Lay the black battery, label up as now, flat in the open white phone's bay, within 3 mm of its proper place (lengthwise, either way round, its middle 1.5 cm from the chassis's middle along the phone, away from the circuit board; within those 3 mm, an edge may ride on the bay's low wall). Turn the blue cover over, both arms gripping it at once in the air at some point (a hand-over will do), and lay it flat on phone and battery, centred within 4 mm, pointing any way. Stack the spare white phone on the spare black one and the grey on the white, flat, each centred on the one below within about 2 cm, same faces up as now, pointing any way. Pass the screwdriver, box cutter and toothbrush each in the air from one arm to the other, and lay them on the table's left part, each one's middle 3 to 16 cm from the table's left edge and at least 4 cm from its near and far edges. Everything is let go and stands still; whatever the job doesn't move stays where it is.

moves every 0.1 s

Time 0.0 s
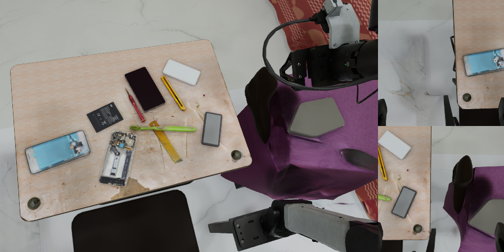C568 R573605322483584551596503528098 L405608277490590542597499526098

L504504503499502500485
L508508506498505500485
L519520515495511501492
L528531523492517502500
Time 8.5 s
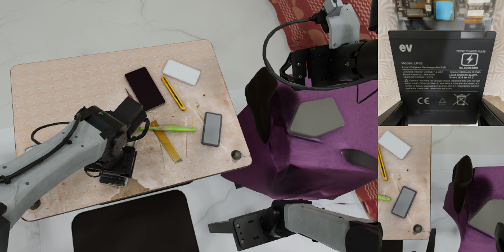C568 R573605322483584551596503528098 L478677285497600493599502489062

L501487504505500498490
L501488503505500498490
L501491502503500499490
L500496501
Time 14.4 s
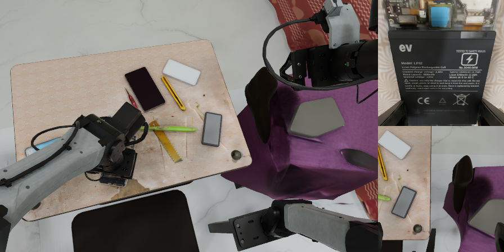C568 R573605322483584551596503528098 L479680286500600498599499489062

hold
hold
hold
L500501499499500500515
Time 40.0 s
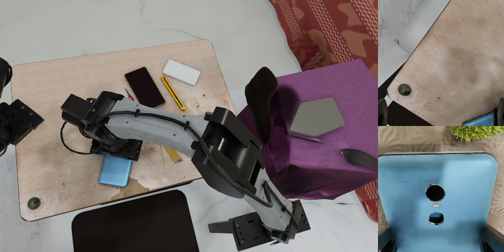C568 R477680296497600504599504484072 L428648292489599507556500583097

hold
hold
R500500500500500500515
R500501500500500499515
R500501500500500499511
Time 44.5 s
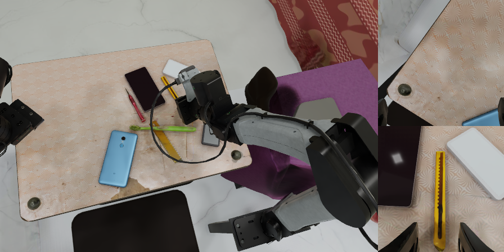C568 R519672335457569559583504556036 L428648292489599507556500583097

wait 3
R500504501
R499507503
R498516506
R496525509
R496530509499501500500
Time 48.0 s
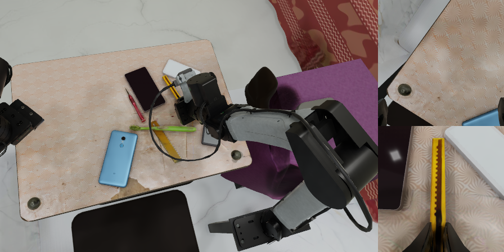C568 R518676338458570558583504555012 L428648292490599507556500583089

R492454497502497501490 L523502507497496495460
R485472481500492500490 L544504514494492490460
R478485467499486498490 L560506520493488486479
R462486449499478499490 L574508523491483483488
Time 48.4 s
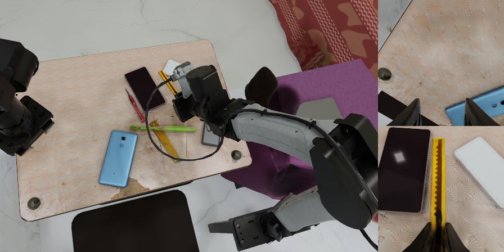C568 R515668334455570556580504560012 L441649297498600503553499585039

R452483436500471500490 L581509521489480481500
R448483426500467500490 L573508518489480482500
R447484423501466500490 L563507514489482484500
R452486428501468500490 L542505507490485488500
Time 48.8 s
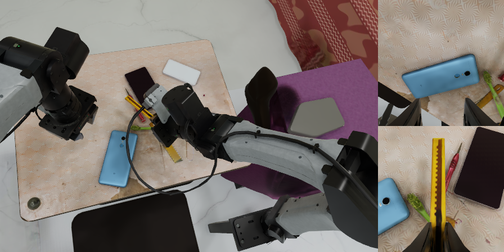C568 R499665312440570538558505582012 L463651304514599496541498591038

R456487433501470500490 L528503503492489491500
R466486450501476500490 L514502499494492495500
R471482463502481502490 L508502499495495497500
R480483480503487503490 L506502499496497498500
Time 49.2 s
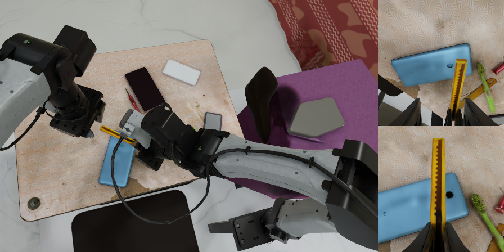C568 R490664298434571524538505592012 L466651305519598494534499594038

R488487488502492502490 L505502500497498499500
R492490493502494502490 L504503500497499499500
R493489495502495502490 L504503500497499499500
R492489495502495502490 L503503500
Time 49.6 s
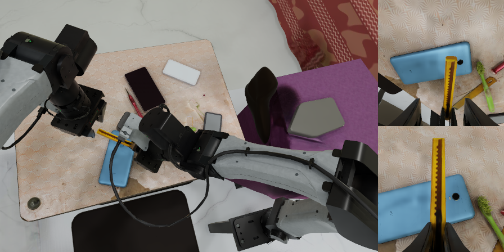C568 R489664297433571522536505593012 L467651305520598493533500594038

R492489495502496502490 L502503499
R493489496502496502490
R496492497501497502490
R499495499
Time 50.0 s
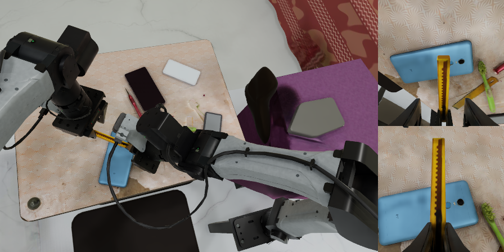C568 R487662295432570520532504595012 L467652305520598492533501594038

R500496500
R500496501
R500497501
R500498501
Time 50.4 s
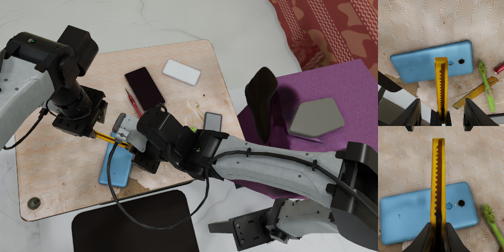C568 R487661295431570520532504595012 L467652305520598492533501594038

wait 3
L501502500
L502505500
L505513498
L508520497
L509526495
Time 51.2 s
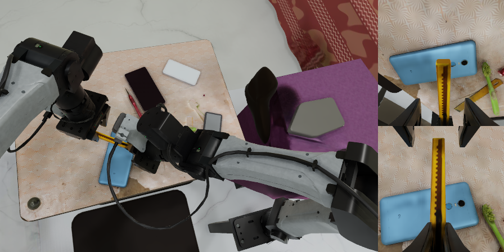C568 R487661295431570520532504595012 L469656304520598490534503594038

L510526497501499499500
L509520500
L507513502503498499500
L505506504503498499500
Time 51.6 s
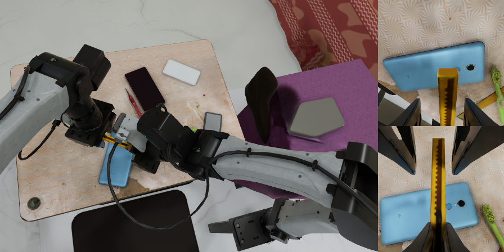C568 R487661295431570520532504595012 L471662302520598490533503594038

L503503503
L501502501
L500502500
hold
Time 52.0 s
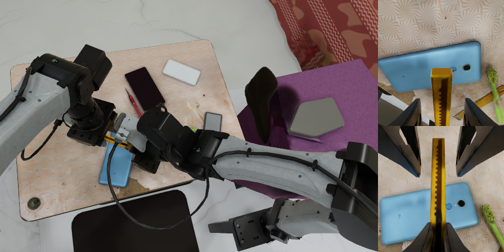C568 R487661295431570520532504595012 L472662303520598492532502595038

L499502499
L499501499500500500462
L500499500501500500462
L500498500501500499483
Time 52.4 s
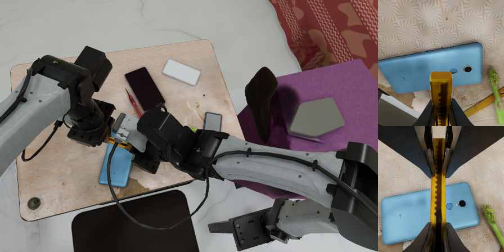C568 R487661295431570519531505595012 L472663303520598491532502595013

L500498500501500500488
L499498500501500500488
L499497500501500500488
L499497500
L499497500
L499497500
L499497500
L500497500
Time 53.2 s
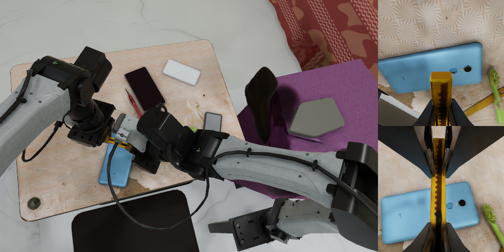C568 R487661295431570519531504595012 L472663303520598492532501595013

L500498500
hold
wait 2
R500501500500501500526
R500501500500501500526
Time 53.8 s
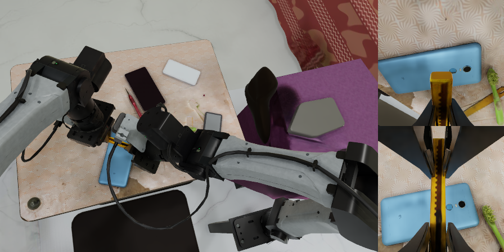C568 R487661295431569520531504595027 L472663303520598492532501595013

R501501500500501500521
R502502500
R505500498
R508497497
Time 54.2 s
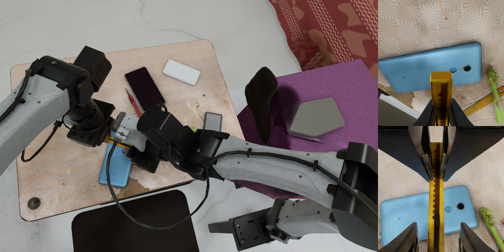C568 R486660296430568521532504595037 L472662303520598492532501595013

R515491494 L494497499
R522488491499500497500 L487494498
R524494490498500496500 L470490495500499500490
R523502490497499494500 L454488492500498501490
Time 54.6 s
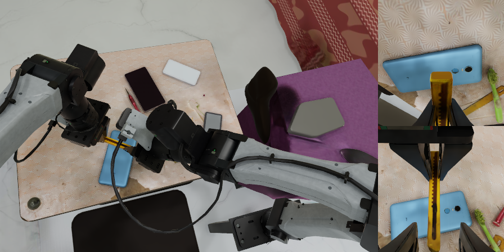C568 R489651294427564522532503595037 L467660302521597493531500595013

R523514496497498493500 L433497488500497501490
R525521502496496492500 L423508486500498502490
R535526514497491494500 L424522486500500502490
R543527520498485495500 L430531491501501502490
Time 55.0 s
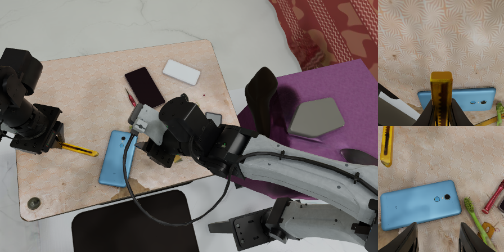C568 R497654299429567522533503595037 L443662296522597492522503598013

R555530527498478497500 L449534497503503502490
R559529529498471499500 L462534501504504502490
R554531522498468500500 L479533505504505502490
R546535513497466500500 L490534507504505502490
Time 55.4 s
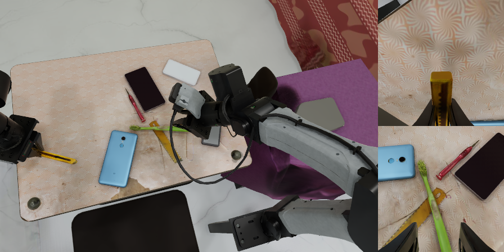C568 R518662317429569513521503598037 L432670294522597493522502598013

R527531500497469502500 L495534508503504502490
R515528494498474504500 L496535506501503502490
R506522486497481504500 L496530506500502502490
R501516484496487504500 L496525505
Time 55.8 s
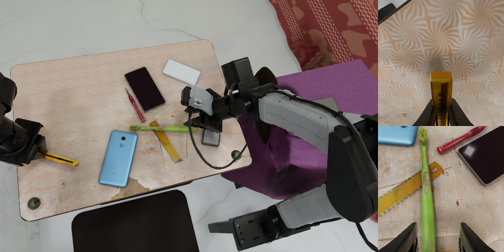C568 R524669320428569500502502600037 L431677295522597495523500597013

R499509486496491504500 L496520504
R499506487495494503500 L497519502
R500507488494496502500 L497518500498501502490
R500508488493497502500 L497517499498501502490
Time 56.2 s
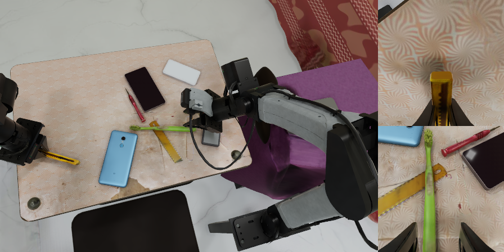C568 R523669320427568498498500600037 L431678296522597497524498597013

R500508488493497502500 L497515498497501502490
R501507489494497501500 L497514498497501502490
R502505491495498501500 L497514498497501502490
R502503493497499500500 L496514498497501502490
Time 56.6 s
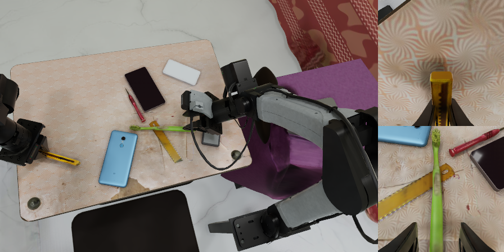C568 R523671318426567494495504600037 L431680296522598496524499597013

R501502495 L497511499
R501502497 L498507499
R501502498 L499502500
R501502499
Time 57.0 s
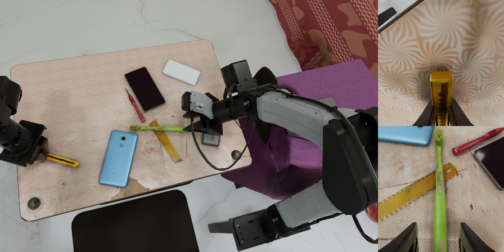C568 R523671317426567493495506600037 L431682296520598494524501597013

R500501499
hold
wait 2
R498504501 L500500500500500500522
R497507501 L500500500500500500522
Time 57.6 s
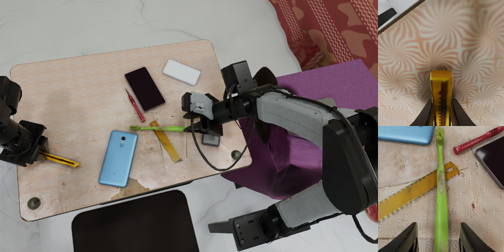C568 R523671317426567492495506600037 L430682296520598494525501597024

R493516501 L500500499500500500518
R489524502
R488523503 L500498500
R489519505 L500496501
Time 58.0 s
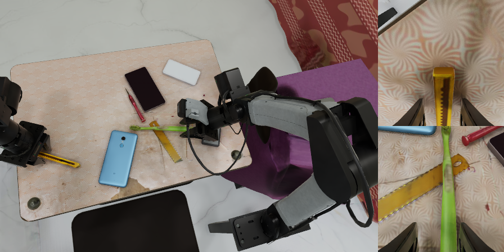C568 R521679315426567490494508599037 L431682295520598494525501597033

R492510508503502500500 L500483501
R495506508503502500500 L500469501
R497505507502502500500 L500456502
R498506505 L500447505
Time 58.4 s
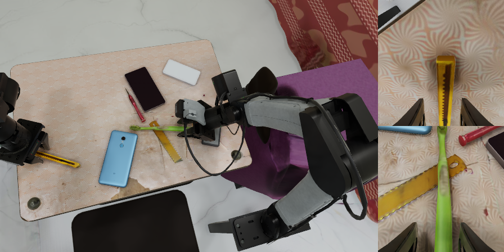C568 R520680316425566491494507600037 L430677296520598492525503597033

R499506504 L500455503
R499505503 L500468499
R499503504 L500481495
R499502503 L500486497
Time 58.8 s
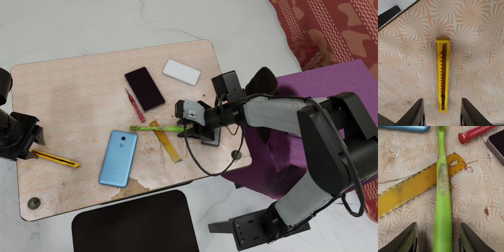C568 R520681316425566491494507600037 L431670295520598492525503597033

R499502503 L500487501
R499502503 L500487503
R499502503 L500487504503500500500
R500502502 L500487504503500500500
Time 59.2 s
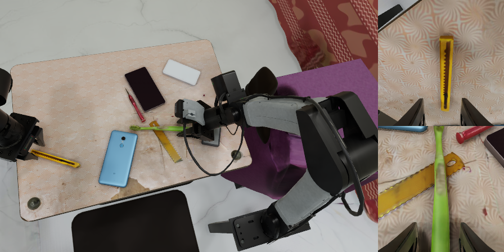C568 R520681317425566492495507600037 L431670295520598491525504597033

L500488504503500500500
L500491503
L500496501
hold
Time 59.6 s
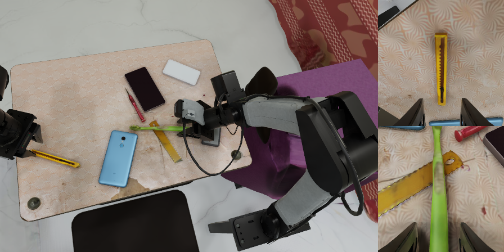C568 R520682317426567493496506600037 L430667296520598494525501597033

hold
hold
R499500500501500500462
R499500500501500500462
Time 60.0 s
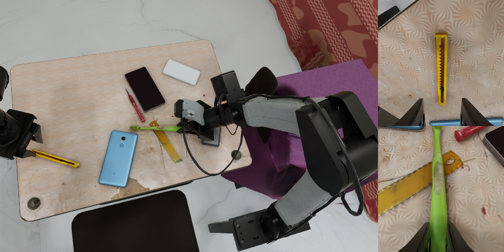C568 R520682317426567493496506600015 L430667296520598494525501597033

R500500500500500500484
R500500500500500500487
R501500499500500500487
R501500499500500500487
R501493499 L501500500
R501487499 L502500500
R501470499 L512496502500501500505
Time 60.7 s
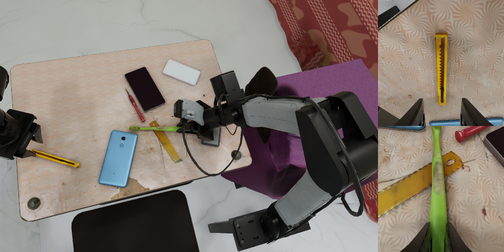C568 R520681316426567492496507600014 L431667296520598494525501597034

R500454501 L522492504500501500505
R495450502502501501490 L542483509500502500500
R492456500502502501490 L556475513500502500500
R481473486499506500490 L566471514499501500500
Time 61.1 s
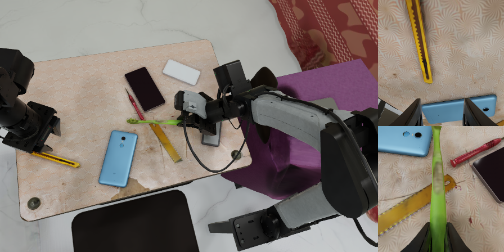C568 R518669316426567495497504600014 L444660300519598496532497595037

R470482478497511499490 L571473512496500499500
R453483469498518500490 L561482507493498499500
R442480468499524500490 L551488503492497500500
R439477473501529502490 L531495498492495501500
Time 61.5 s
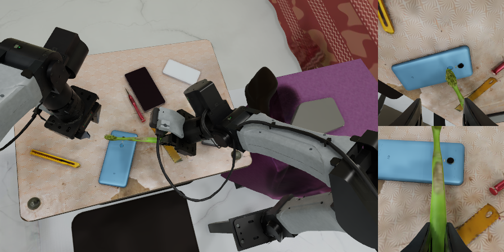C568 R503667300429570497504508600014 L466651305521598497538495592037

R441475482502532503490 L517499497493495501500
R456477495503530504490 L505504496494495501500
R466477505503527505490 L501507497494495501500
R476478515504521506490 L501508498495496501500
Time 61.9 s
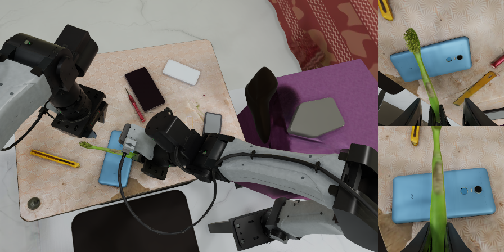C568 R490665291431571511524508597014 L468650304520598495536498593037

R484481518503515506490 L501508499496497501500
R490484515503509505490 L501507500497497501500
R491485512503506505490 L501507501497497501500
R490484511504504505490 L501506501497498501500
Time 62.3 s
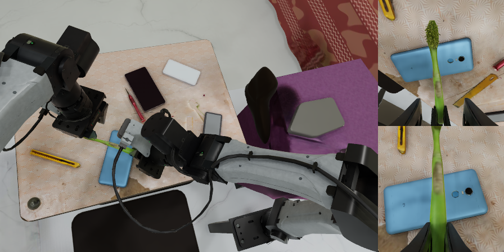C568 R490664293432571517532508594014 L468651304520598493534500594037

R489484509504502505490 L500504500
R490486508504501505490 L500501500
R493490505503500503490
R497496502
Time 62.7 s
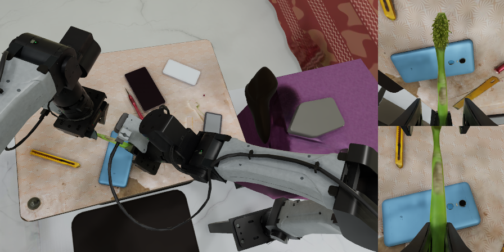C568 R487661295430568521534506594014 L468652304519598492533501594037

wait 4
L501502500
L502505499
L505511498
L508518497
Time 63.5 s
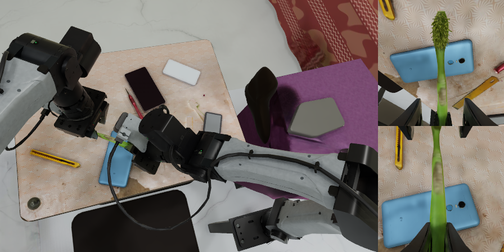C568 R487661295430568521534506594014 L468653304519598492533502594037

L510523496
L511524497
L509519499
L507516500
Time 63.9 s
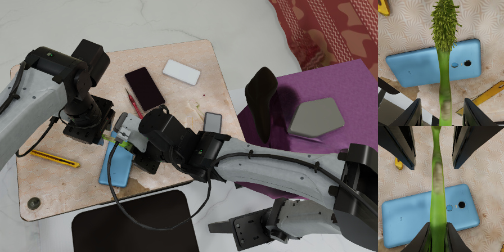C568 R487661295429568521534506594014 L471659303519598491533503594037

L505510501
L503507501
L502506500
L502506498
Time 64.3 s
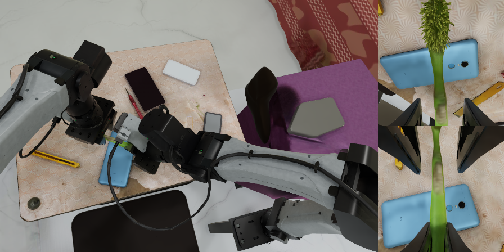C568 R487661295429568521534506594014 L472659304519598492533501594037

L501506498
L501506497
L501504498500500500462
L501502499500500500462
